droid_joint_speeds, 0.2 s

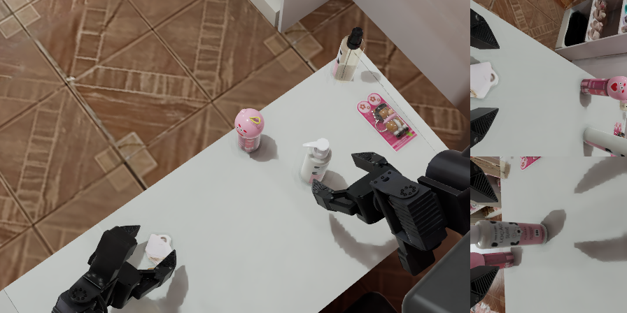R joints -56 -56 90 -145 79 3 92, 343 -126 129, 64 -5 -77, 7 100 0, 79. L joints -8 28 -1 -102 -17 26 -81, 452 199 55, 23 -67 -71, -95 -31 -1, 75. Camera 171 231 1209, 27 -20 -94, -61 -79 0

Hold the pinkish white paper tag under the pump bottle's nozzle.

[0.00, 0.00, 0.00, 0.00, 0.00, 0.00, 0.00, 0.22, -0.04, -0.05, -0.06, 0.17, 0.00, -0.09, 0.06, 0.28]
